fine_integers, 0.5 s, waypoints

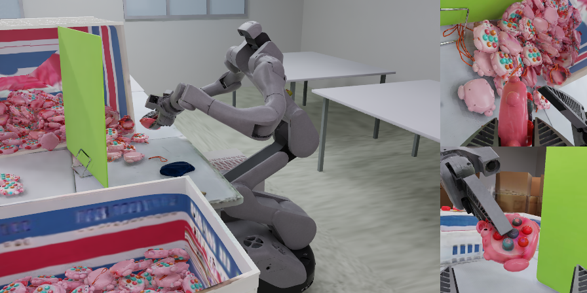R 416 -122 195, 53 85 -7, 85 -52 9, 119. L 448 -34 217, 22 -81 -54, -41 -58 70, 34. Base. Camera 793 1739 760, -33 -88 -34, -94 35 0
41603,-12180,19490,-16505,-10116,-16168,11862,44762,-3386,21715,21560,-3419,4920,3416,0,0,0

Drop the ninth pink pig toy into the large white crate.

39487,-15087,19202,-16566,-10036,-16070,12000,46573,7778,25281,22378,-2857,6820,0,0,0,-2
